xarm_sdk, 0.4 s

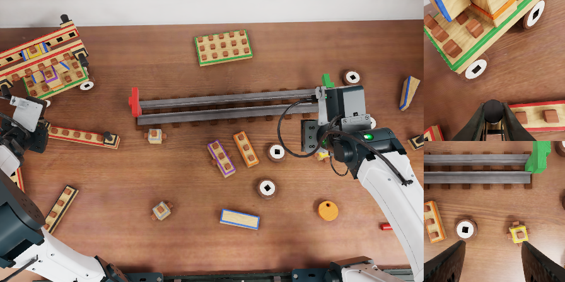R 326 -211 160, 48 2 -88, 3 -100 0, 57. L 411 475 64, 73 -2 -68, -25 -94 -25, 17. Camera 31 29 898, 35 0 -94, -3 -100 -1
right.set_servo_cartesian([325.6, -210.9, 160.3, -179.9, -28.7, 1.7])
right.set_gripper_position(512)
left.set_servo_cartesian([410.9, 475.2, 64.1, -160.1, -43.7, -29.2])
left.set_gripper_position(158)

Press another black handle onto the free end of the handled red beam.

right.set_servo_cartesian([325.7, -211.1, 160.1, -180.0, -28.6, 1.7])
right.set_gripper_position(514)
left.set_servo_cartesian([406.4, 481.0, 58.5, -171.2, -53.6, -19.9])
left.set_gripper_position(0)
